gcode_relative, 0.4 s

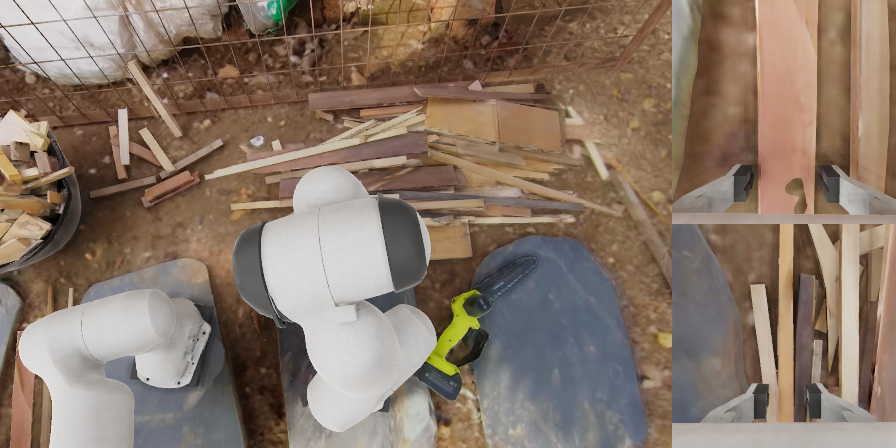R 322 -191 85, 12 -11 -99, 98 16 10, 31. L -376 591 16, -1 0 -100, 22 -98 0, 56. Camera 80 -170 1098, 22 3 -97, 12 -99 0

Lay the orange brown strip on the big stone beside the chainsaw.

T1 G91 G1 X2.1 Y-1.8 Z-10.6 A0.0 B0.0 C0.0 S31.8
T2 G91 G1 X0.2 Y-0.6 Z13.6 A0.0 B0.1 C0.1 S58.6
